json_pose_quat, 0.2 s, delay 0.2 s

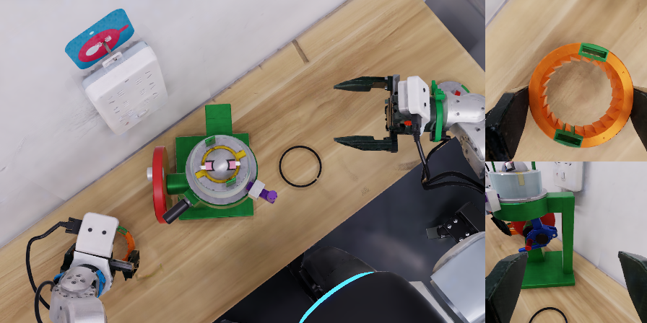R 245 -205 194, 61 79 -5, 79 -61 -1, 69. L 310 179 50, 32 -38 -87, -77 -64 0, 71. Camera 127 59 1050, 17 -12 -98, -60 -80 0
{"right": {"position": [0.245, -0.205, 0.194], "rotation": [0.306, -0.652, -0.316, -0.618], "gripper": 0.069}, "left": {"position": [0.310, 0.179, 0.050], "rotation": [0.109, 0.875, -0.410, 0.233], "gripper": 0.071}}

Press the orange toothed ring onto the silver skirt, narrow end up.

{"right": {"rotation": [0.306, -0.651, -0.316, -0.618], "gripper": 0.070}, "left": {"position": [0.312, 0.181, 0.052], "rotation": [0.110, 0.877, -0.403, 0.238], "gripper": 0.059}}
